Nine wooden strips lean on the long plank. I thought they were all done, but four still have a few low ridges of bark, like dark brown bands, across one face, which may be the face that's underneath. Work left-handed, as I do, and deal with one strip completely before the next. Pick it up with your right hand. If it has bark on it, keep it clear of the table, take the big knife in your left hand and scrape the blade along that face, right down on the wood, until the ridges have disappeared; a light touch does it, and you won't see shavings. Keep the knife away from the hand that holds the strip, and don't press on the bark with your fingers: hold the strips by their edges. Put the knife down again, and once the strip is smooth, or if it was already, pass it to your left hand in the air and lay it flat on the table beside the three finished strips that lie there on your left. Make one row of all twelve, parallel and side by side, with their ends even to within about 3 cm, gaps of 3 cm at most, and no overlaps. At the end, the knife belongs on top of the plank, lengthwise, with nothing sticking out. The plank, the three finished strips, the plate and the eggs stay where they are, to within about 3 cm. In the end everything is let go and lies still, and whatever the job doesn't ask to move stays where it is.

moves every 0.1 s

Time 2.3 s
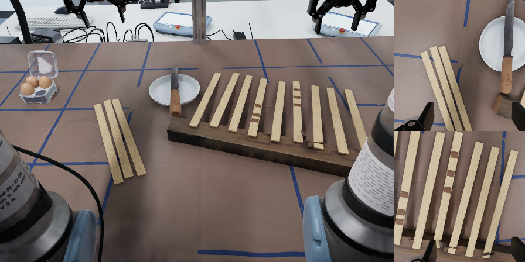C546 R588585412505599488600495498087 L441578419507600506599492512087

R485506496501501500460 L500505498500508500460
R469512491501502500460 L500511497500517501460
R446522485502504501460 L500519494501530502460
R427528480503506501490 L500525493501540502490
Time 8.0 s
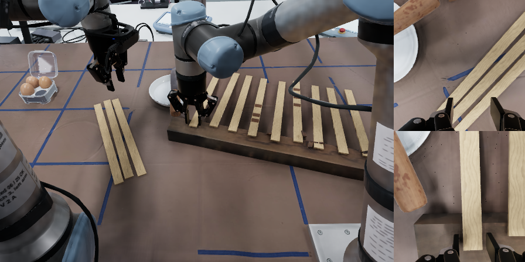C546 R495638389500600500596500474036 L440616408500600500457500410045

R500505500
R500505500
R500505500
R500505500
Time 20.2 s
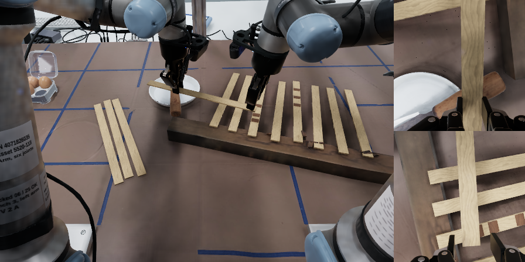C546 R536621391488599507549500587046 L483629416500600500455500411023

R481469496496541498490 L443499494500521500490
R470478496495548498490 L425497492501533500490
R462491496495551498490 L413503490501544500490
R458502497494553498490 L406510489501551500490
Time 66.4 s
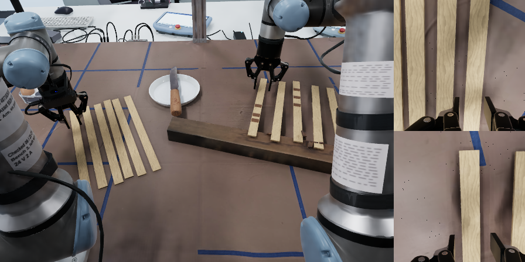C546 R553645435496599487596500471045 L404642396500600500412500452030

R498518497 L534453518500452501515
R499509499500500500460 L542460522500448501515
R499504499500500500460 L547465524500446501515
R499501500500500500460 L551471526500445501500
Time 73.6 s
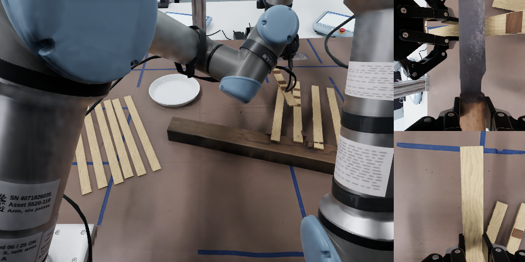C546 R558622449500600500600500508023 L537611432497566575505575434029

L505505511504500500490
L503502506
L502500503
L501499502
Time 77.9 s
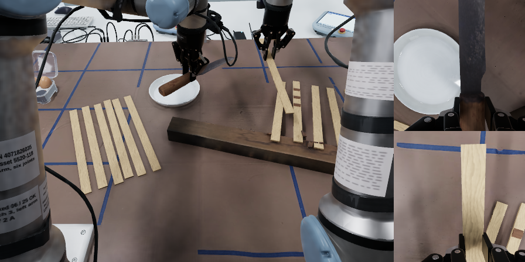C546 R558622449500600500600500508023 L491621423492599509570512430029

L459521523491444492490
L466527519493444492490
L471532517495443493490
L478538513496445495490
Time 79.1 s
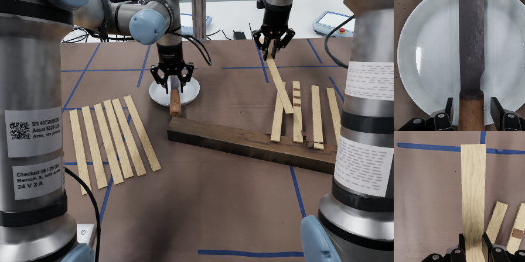C546 R558622449500600500600500508023 L479641431500600497600500508045

R490502494499511500490 L500476498
R481503490497521501490 L502453497500509500500
R474504486496529501490 L504432496500518500500
R468505483495535502490 L514422489501530500500
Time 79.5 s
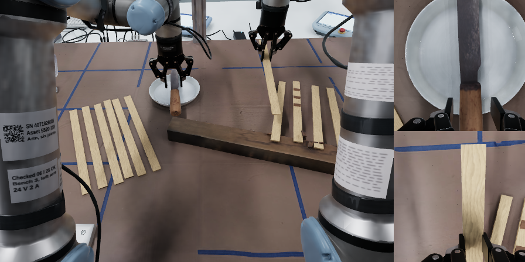C546 R555622447499600498600501493023 L480633431500600497600500502046

R464506482494539502490 L524419482501539500500
R462507481494542502490 L539431470502545500500
R461507481493543502490 L552444461502548499500
R461507481493542502490 L561465454502549499500
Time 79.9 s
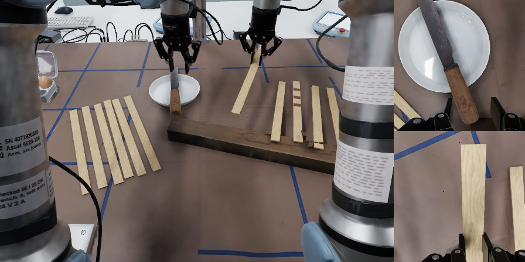C546 R546624443496600494592502460023 L487616425500600498595500468046

R462507482493541502490 L567481451502549499500
R468506484494534502490 L560493455502543500500
R473505487495529502490 L552500460501536500500
R482505491497519501490 L536501472501525500500
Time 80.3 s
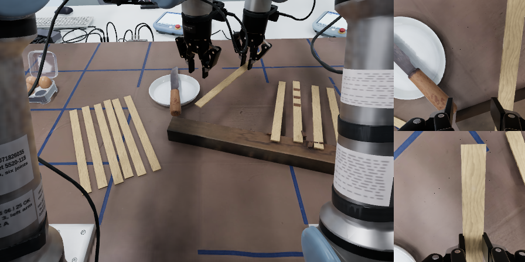C546 R538625440492599492576501434023 L501613414500600500577500437046

R489504493498512501490 L523501482501516500500
R494503496499506500490 L513500490500509500500
R497502498499503500490 L506500494500504500500
R498502499 L503499497
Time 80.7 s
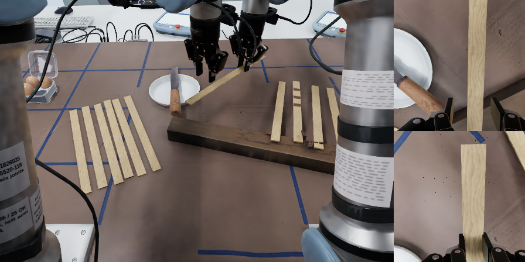C546 R536625439491599491570500429023 L506614411500600500571500429046

R498501499 L501499498
L501499498
hold
hold
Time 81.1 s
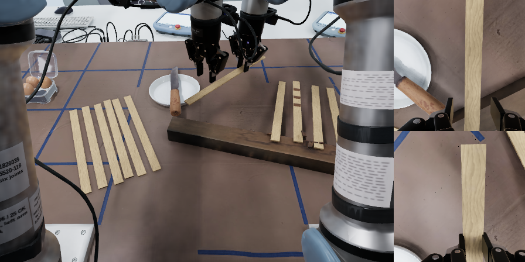C546 R535625439491599491570500429023 L506614410500600500570500429046

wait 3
L500513500
L501526499500501500500
L502535499
L503540499
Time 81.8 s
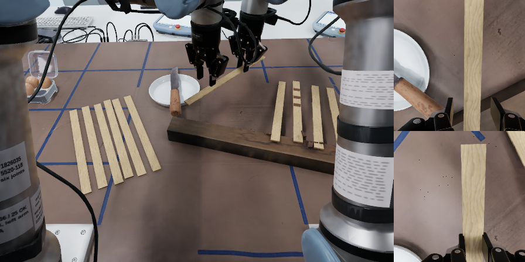C546 R535625439491599491570500429023 L506618410500600500570500429046

L502532499500501500460
L502522499500501500460
L501513500500501500460
L501508500
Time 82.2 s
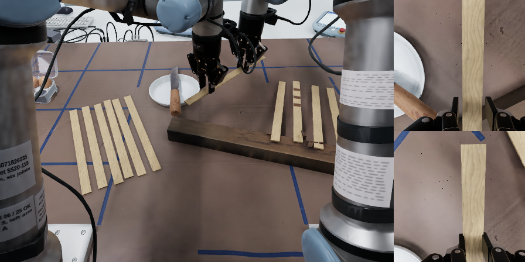C546 R535625439491599491570500429023 L506623409500600501570500428028

L500505500500500500466
L500503500500500500476
R501500500500500500522 L500503500500500500476
R501500500500500500522 L500502500500500500476
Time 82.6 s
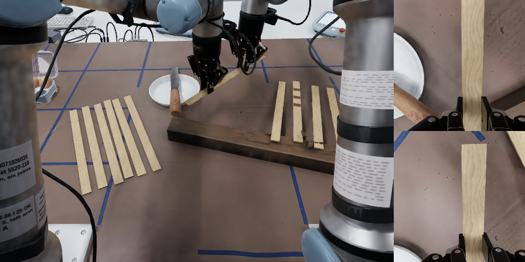C546 R535625439491599491570500429023 L507624410500600501569500428023

R502486500501499500522
R504472500501499500522
R510460481502494500521 L483502498500503500490
R515453464503490499505 L467501497500506500490
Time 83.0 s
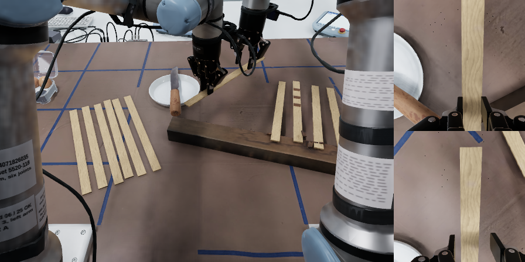C546 R536620437491599491571500430045 L506625409500600500569500428023

R520465442503486498490 L442501494500518500490
R523480424504483498490 L422500492500530500490
R525496413504482497490 L407500490500540500490
R525506408504481497490 L398501489501546500490
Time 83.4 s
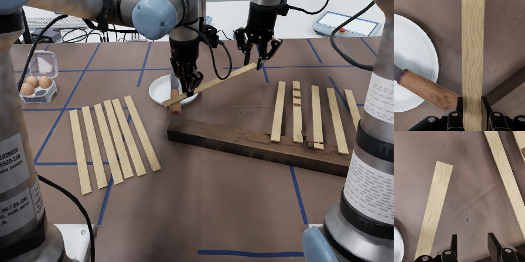C546 R541614421493600493580501440037 L489626408500600500552500415023

R525513405504481497500 L394501488501549500490
R525517404504481497500 L392502488501551500490
R524520404505481497500 L391502487501551500490
R524523404505481497500 L391502487500552500490
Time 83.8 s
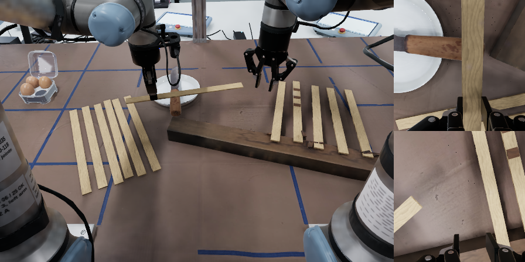C546 R546617398497600496588501453035 L463626406500600500513500401023

R523532410505481498500 L391502487500552500490
R521541416504482498500 L391502487500552500490
R516545437503486498500 L390502487501552500490
R511547456502490499500 L390502487501552500490
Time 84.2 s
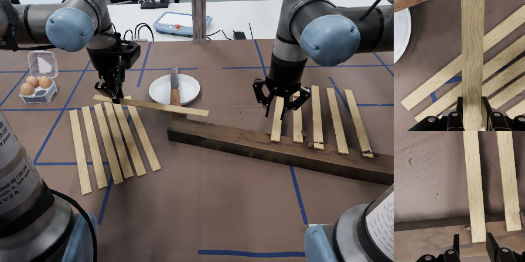C546 R550626378499600499594501467035 L436627404500600500470500405023

R507536474501494499500 L390502487501552500490
R504524486501497499500 L390502487501552500490
R502514493 L393511487501552501490
R501507497 L395519488501552501490
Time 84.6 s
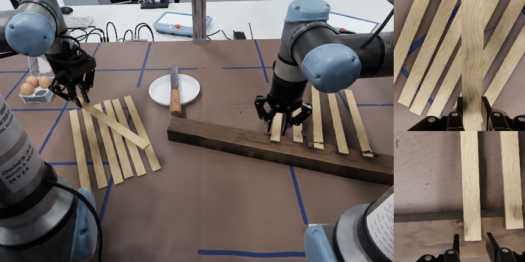C546 R551633374500600500595500470035 L410629402500600500432500426023

R500504499 L412541490501547501490
R500502499 L428560492500542500490
L452564494500530500490
L471562496500519500490
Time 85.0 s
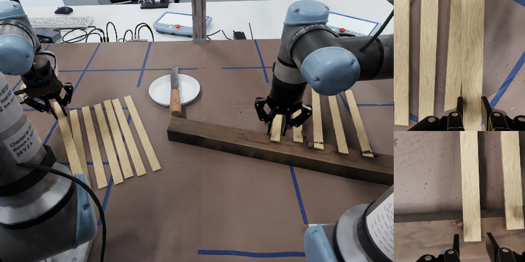C546 R551633373500600500595500470035 L392641401500600500411500454023

L484544497500511500514
L492528499500505500507
L496515499500502500507
L498507500500501500507
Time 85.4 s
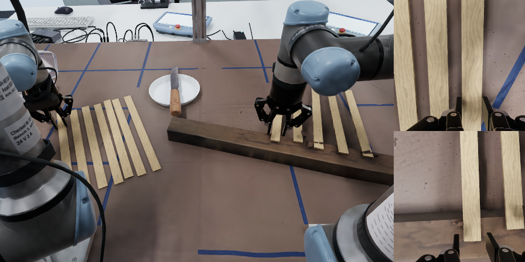C546 R551633373500600500595500470035 L389649401500600500408500460028

L499494500500500500505
L499483500
L499474500
L499466501
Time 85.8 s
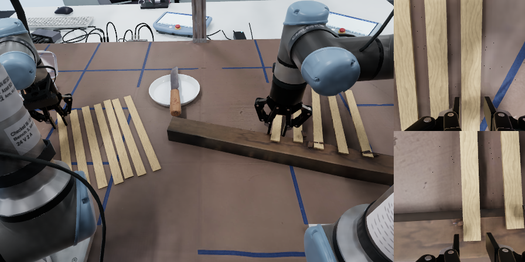C546 R551633373500600500595500470035 L389647400501600500408500460030

L499472501
L499479501
L499487501
L499492501
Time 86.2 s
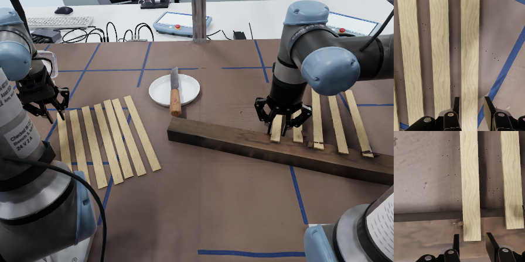C546 R551633373500600500595500470035 L389642400501600500408500460030

L499495501
L499498501
hold
hold
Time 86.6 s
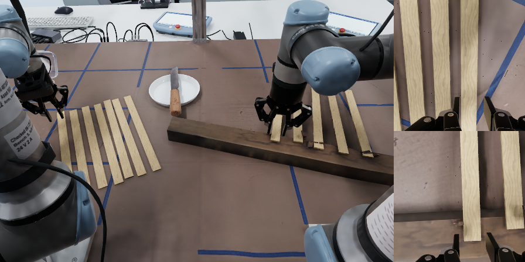C546 R551633373500600500595500470035 L389641401500600500408500460030

L500502500
L500502500
L501503500
L501503500
L501502499
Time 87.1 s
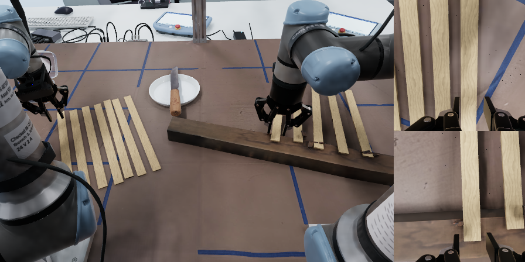C546 R551633373500600500595500470035 L389641401500600501408500460030

hold
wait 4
R501506501 L500495500
R502512502 L500491500500498500500
R502517502 L500485501500496500500
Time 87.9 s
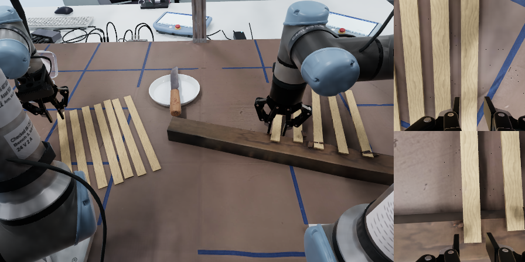C546 R551634374500600501595500470035 L389641400501600500408500460030

R502520501 L499480502501494500500
R501517500 L501475502501492500516
R500514500 L504471502501491500516
R500510499 L509468503500489500516
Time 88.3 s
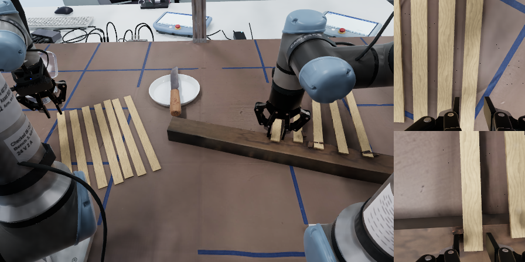C546 R552638374500600501595500470035 L390636400501600500411501454036

R500506499 L514466504500488501516
R500503499499499500464 L519468505500488501500
R500501499499499500464 L524470505500488501500
R500500499500499500464 L528473506500487500500
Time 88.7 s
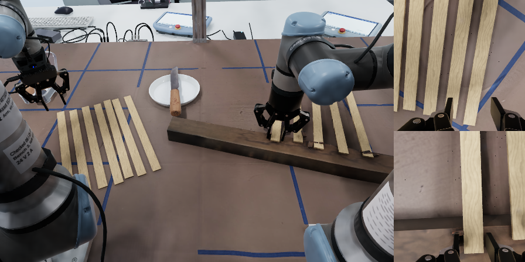C546 R552639374500600500596500471030 L394628401500600500416500446046

R500498499 L531476506501487500500
R500483500500500500475 L533479506501487500500
R501468501500500500477 L535481507501487500500
R501463502497489506477 L536484507500487500500
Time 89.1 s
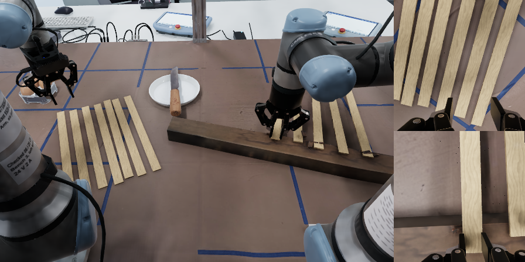C546 R552636374500600500596500471023 L402623402500600500422500437046

R502463503495478512477 L537486507500487500500
R502468504493468520490 L537488508500487500500
R503472504492462525490 L538489508500487500500
R504475506493461530490 L538491508501487500500
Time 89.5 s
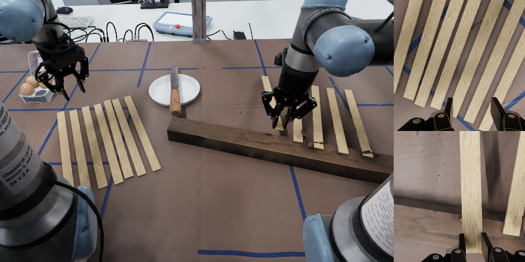C546 R552628375487599493599513493023 L411620403500600500430500429046

R505476507494461533490 L538492508500487500500
R505478509496462536490 L538494507500487500500
R506480510497463539490 L539494507500488500500
R507481511499465541490 L539494507500488500500
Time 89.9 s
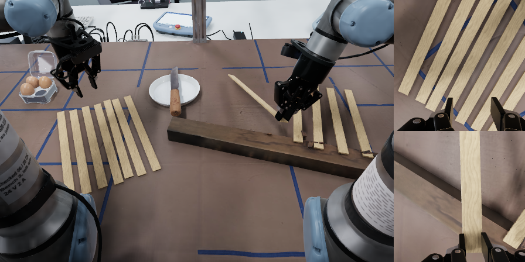C546 R554623376463591481588541523023 L420619404501600500438500422046

R508483512501467543490 L539494508500488500500
R509484513503470544490 L538495508500487500500
R509485514504472546490 L538495508500487500500
R510487514505475547490 L535495507500488500500
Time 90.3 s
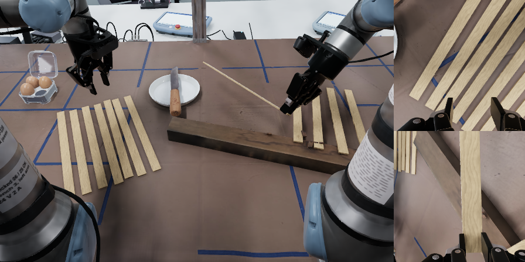C546 R556619379440574469559567544023 L430618406501600500446500416046

R510488515506477548490 L533496507500489500500
R511489515508480549490 L529496506500491500500
R511490515509482550490 L525497505500492501500
R512491515510485551490 L520497505500493501500
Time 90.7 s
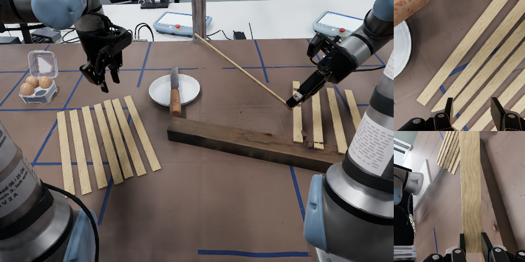C546 R558617382421548460519580557023 L437617407500600500453500412046

R512491515510488551490 L516497504501494501500
R512492515510491551490 L511498503501496500500
R512492516510494551490 L507499502
R511494514509497545490 L503499502
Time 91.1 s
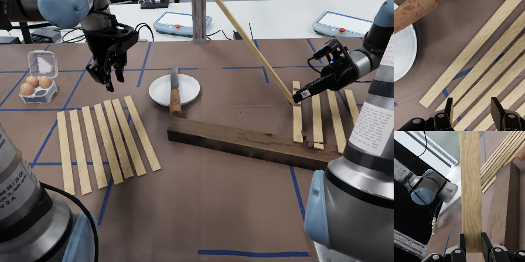C546 R561615385412516455481574565023 L440616407500600500457500410046

R509495512508499538490 L502499502
R507496509505500526490
R504498506503500516490
R502499503502500509490
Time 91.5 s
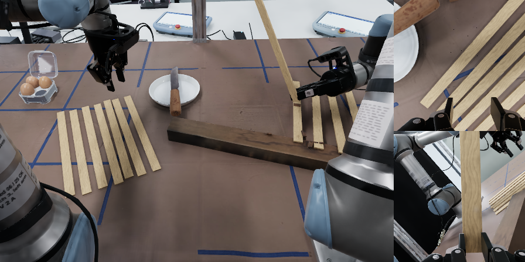C546 R563614388411496455463563569023 L441616407500600501457501410046

R501499501501500505490
hold
hold
hold
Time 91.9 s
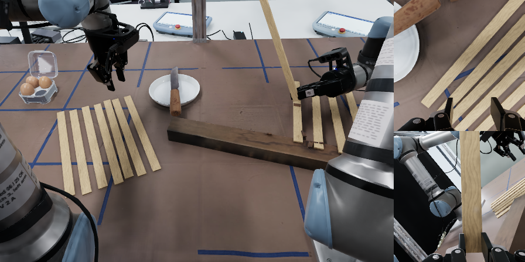C546 R563614388411494455461561569023 L441616408500600501457501410046

hold
hold
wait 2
R497505501503502492490
R494510502506503486490
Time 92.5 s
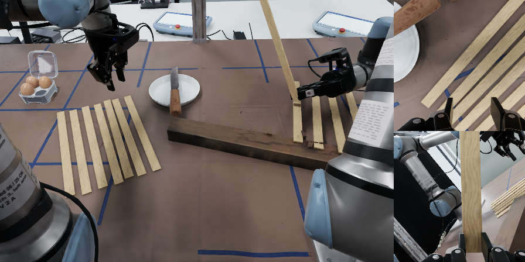C546 R563614388411495455462561569023 L441616408500600501457501410046

R486515502511505475490
R480518503515507467490
R474518503518508460490
R470517503520509456490
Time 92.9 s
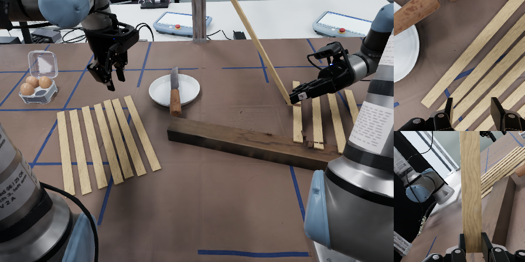C546 R559619388411522460481561577023 L441616407500600501457501410046

R468515503521510454490
R466513503521510454490
R466511503522510454490
R466509503522510454490
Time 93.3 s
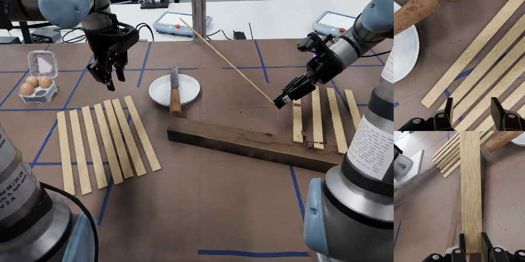C546 R551623389426561472509550586023 L441616407500600501457501410046

R466508503522510454490
R466507503522510453490
R467506503522510454490 L513500503
R467505504522510455490 L526500506
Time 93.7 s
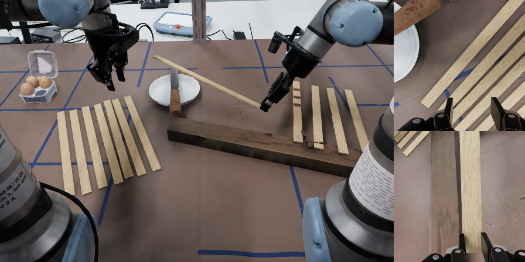C546 R543625390455589488531528591023 L441616407500600501457501410046

R472503504520509461490 L548500510
R476501503518508468490 L566499514
R483500502513506478490 L580499517
R489499501508504487490 L589499519
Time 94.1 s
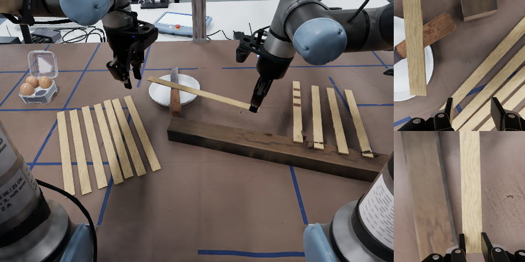C546 R537626391482598503542504591023 L455616410500600501457501410046

R494499500505502493490 L591499519
R497500500502501497490 L592500519
L580500516
L568500513
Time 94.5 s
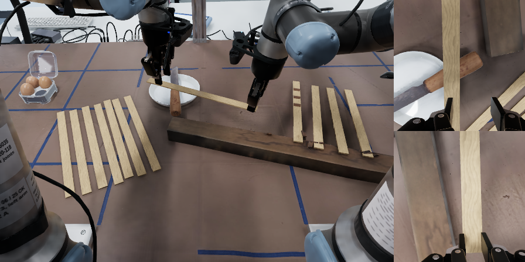C546 R536626391487599506543500590023 L476616414500600501457501410046

L547500509
L530500506
L517500503
L508500502
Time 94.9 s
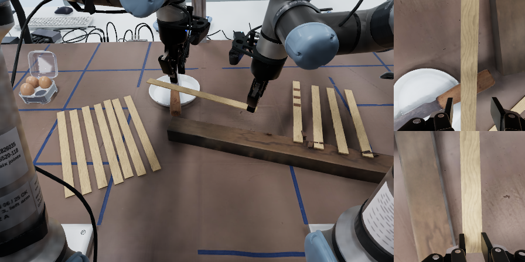C546 R536626391487599506543500590023 L485616415500600501457501410046

L504500501
hold
L498500500
L497500499
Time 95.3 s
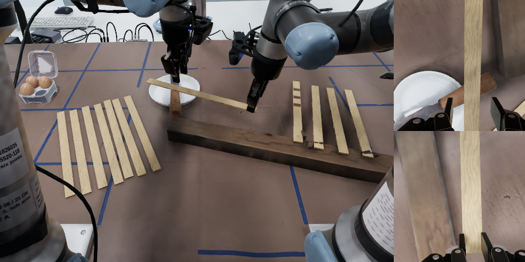C546 R536626391487599506543500590023 L487616415500600501457501410046

L497500499
L497500499
L497499499
L498499500
hold
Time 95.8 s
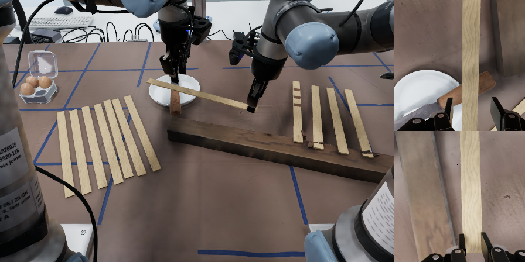C546 R536626391487599506543500590023 L486616415500600501457501410046

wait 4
L501513500
L502525500
L501534500499501500500
L501539500
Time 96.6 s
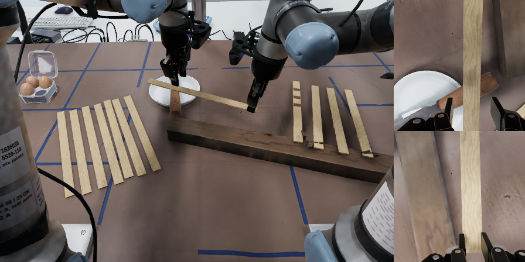C546 R536626391487599506543500590023 L486620416500600501457501410046

L501531499499501500460
L501521499499501500460
L501513499500500500460
L500507499
